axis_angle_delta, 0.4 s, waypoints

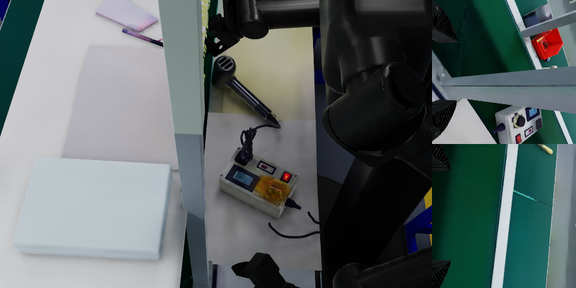R 446 -252 137, 77 10 -63, 15 -99 2, 105. L 216 374 207, 66 -38 -65, -55 -84 -7, 74. Camera 212 715 1347, 4 -52 -85, -100 -7 0

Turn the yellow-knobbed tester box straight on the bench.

right position: -4.2 -1.6 -0.3; rotation: -0.10 0.99 -0.03 4.6
left position: -3.0 -5.8 -2.0; rotation: 0.45 0.16 -0.88 11.8; gripper: 5.0
